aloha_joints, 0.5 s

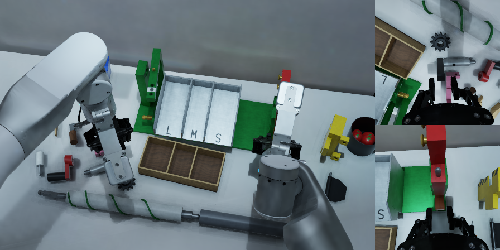R joints 44 12 -40 -80 75 48 -63, 622 -109 95, 70 -5 -71, -3 -100 4, 24. L joints -97 21 118 -46 -10 -37 -70, 566 203 88, 2 -4 -100, -50 86 -5, 26. Camera 103 -15 1043, 48 8 -87, 15 -99 0
[-1.691, 0.366, 2.057, -0.811, -0.180, -0.648, -1.224, 0.37, 0.763, 0.217, -0.691, -1.391, 1.313, 0.833, -1.092, 0.34]

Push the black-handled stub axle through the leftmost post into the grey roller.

[-1.690, 0.339, 2.110, -0.792, -0.184, -0.667, -1.187, 0.36, 0.767, 0.222, -0.698, -1.391, 1.316, 0.830, -1.093, 0.33]
